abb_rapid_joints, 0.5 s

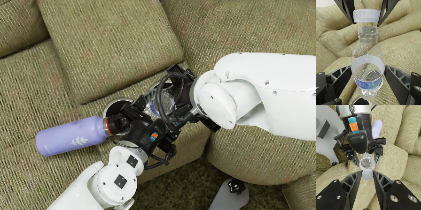R joints 0 -45 -33 -96 12 18 31, 468 -133 258, 31 24 -92, 82 42 39, 26. L joints 59 -79 -17 -53 -16 -8 9, 502 -113 162, 68 -64 -36, -73 -57 -39, 64. Camera 203 -24 1039, 32 -8 -94, -23 -97 0
T_ROB_R: MoveAbsJ [0.3,-45.5,-32.5,-96.4,11.6,17.9,31.3], vmax, fine, tool0;
T_ROB_R: g_MoveTo 26.1;
T_ROB_L: MoveAbsJ [59.1,-79.1,-16.6,-53.2,-16.2,-8.0,9.0], vmax, fine, tool0;
T_ROB_L: g_MoveTo 64.3;

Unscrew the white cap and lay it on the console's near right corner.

T_ROB_R: MoveAbsJ [0.2,-43.4,-30.4,-98.2,10.2,18.7,33.4], vmax, fine, tool0;
T_ROB_R: g_MoveTo 0.0;
T_ROB_L: MoveAbsJ [59.2,-79.0,-16.6,-53.2,-16.2,-7.6,9.0], vmax, fine, tool0;
T_ROB_L: g_MoveTo 23.3;
